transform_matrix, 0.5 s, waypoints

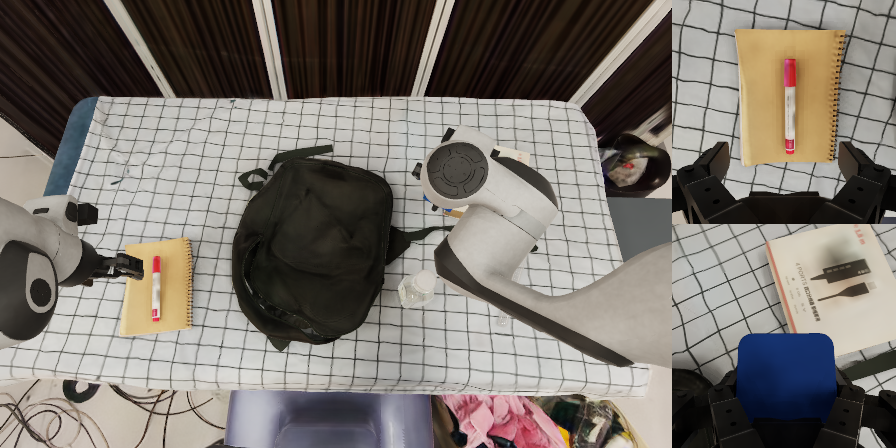R 643 -205 150, 39 -21 -90, -46 -89 0, 59. L 411 408 167, 4 0 -100, 20 -98 1, 84. Camera 283 -15 835, 36 4 -93, 7 -100 -1
right matrix: 0.793 -0.465 0.394 0.643 -0.416 -0.885 -0.207 -0.205 0.445 0.000 -0.895 0.150; gripper: 0.059
left matrix: 0.979 0.200 0.035 0.411 0.201 -0.980 -0.003 0.408 0.034 0.010 -0.999 0.167; gripper: 0.084

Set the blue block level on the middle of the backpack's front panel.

right matrix: 0.835 -0.366 0.410 0.619 -0.329 -0.930 -0.161 -0.058 0.440 -0.001 -0.898 0.147; gripper: 0.020
left matrix: 0.979 0.199 0.033 0.409 0.199 -0.980 0.006 0.409 0.033 0.001 -0.999 0.167; gripper: 0.085
